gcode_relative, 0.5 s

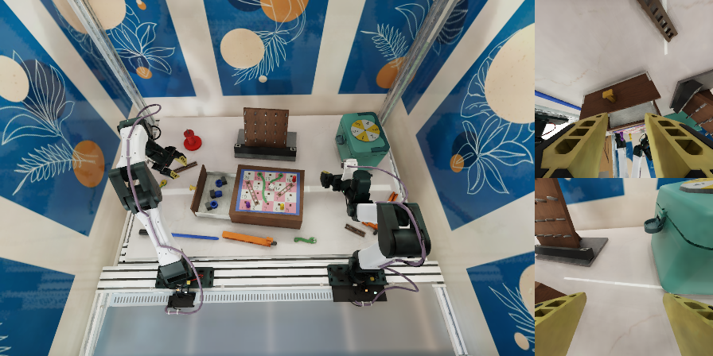R 381 -273 90, 88 20 -42, 16 -98 -13, 93. L 381 343 132, -7 -47 -88, 89 -43 17, 45. Camera -146 7 973, 50 0 -87, -2 -100 -1

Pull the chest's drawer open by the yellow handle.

T2 G91 G1 X8.0 Y-34.3 Z10.6 A9.6 B-4.6 C-16.3 S52.7
